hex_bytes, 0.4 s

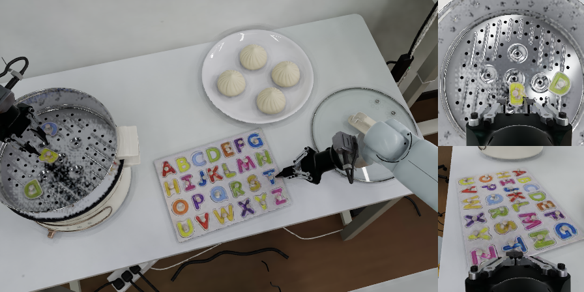R 152 1057 400, -72 70 -1, -2 -1 100, 0. L -402 898 409, 18 98 -10, -46 0 -89, 25. Camera 1071, 0 91 42, 100 0 0

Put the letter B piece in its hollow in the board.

800800800800800800FFF87280C8AC800800800B3E
